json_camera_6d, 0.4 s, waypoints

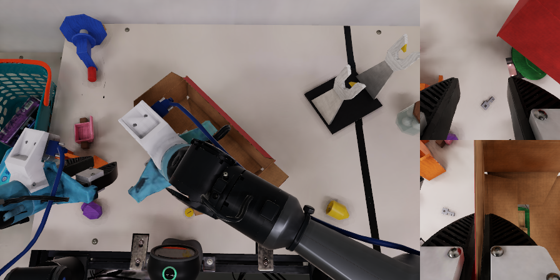R -86 25 542, -33 -6 94, 71 -67 21, 3. L -215 50 571, 46 -25 85, 89 17 -43, 50. Camera 700, -1 -27 -96
{"right": {"position": [-0.086, 0.025, 0.542], "rotation": [-0.621, -0.739, -0.261, 0.712, -0.671, 0.206], "gripper": 0.003}, "left": {"position": [-0.215, 0.050, 0.571], "rotation": [0.033, -0.953, -0.302, 0.888, 0.166, -0.428], "gripper": 0.050}}

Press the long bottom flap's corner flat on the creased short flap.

{"right": {"position": [-0.083, 0.034, 0.575], "rotation": [-0.621, -0.743, -0.250, 0.717, -0.667, 0.202], "gripper": 0.000}, "left": {"position": [-0.250, 0.076, 0.570], "rotation": [0.185, -0.967, -0.173, 0.954, 0.219, -0.206], "gripper": 0.042}}
